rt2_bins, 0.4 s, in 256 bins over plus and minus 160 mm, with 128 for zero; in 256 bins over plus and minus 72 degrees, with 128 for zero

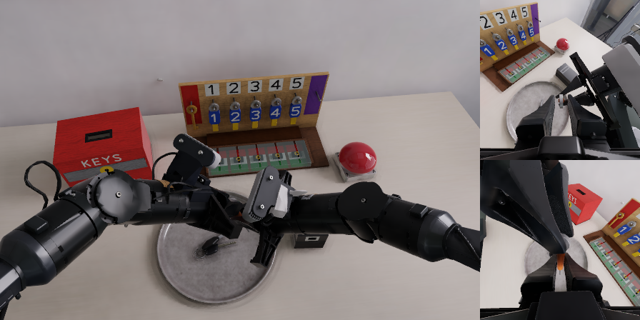R 290 -9 179, 38 70 -61, 91 -41 9, 12. L 292 11 223, 31 -65 -69, -76 -61 23, 24. Camera 14 24 698, 61 -7 -79, -12 -99 0

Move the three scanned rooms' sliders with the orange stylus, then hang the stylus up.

0 128 128 128 128 128 128 255 119 147 146 128 128 128 191
